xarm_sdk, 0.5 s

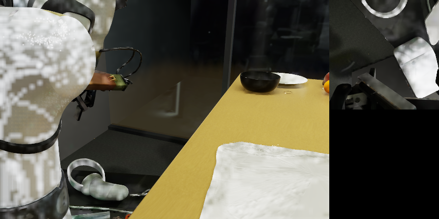R 307 80 69, 2 40 -92, -76 60 24, 88. Camera -327 -229 344, 93 5 -35, 5 -100 0
arm.set_servo_cartesian([306.6, 79.5, 68.5, 165.2, 18.4, -133.1])
arm.set_gripper_position(850)

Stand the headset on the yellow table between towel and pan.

arm.set_servo_cartesian([287.9, 170.3, 41.8, 179.6, 25.4, -104.1])
